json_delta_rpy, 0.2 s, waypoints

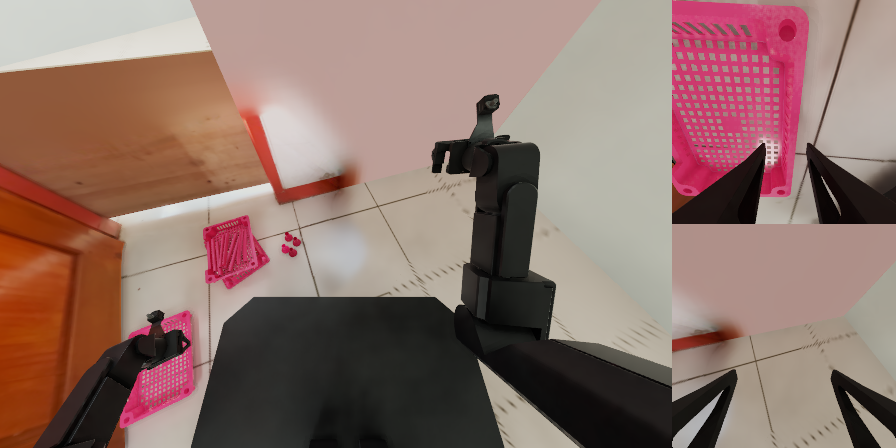R 607 -273 456, 83 -9 -55, -2 -99 14, 99. L 180 512 64, 0 0 -100, 43 -90 0, 43. Base. Camera 220 25 769, 50 0 -87, 0 -100 0

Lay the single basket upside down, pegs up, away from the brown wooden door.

{"right": {"rotation": {"roll": -0.1, "pitch": 0.0, "yaw": -0.1}}, "left": {"position": {"x": -1.0, "y": -0.3, "z": -0.8}, "rotation": {"roll": -0.1, "pitch": 0.1, "yaw": 0.0}}}
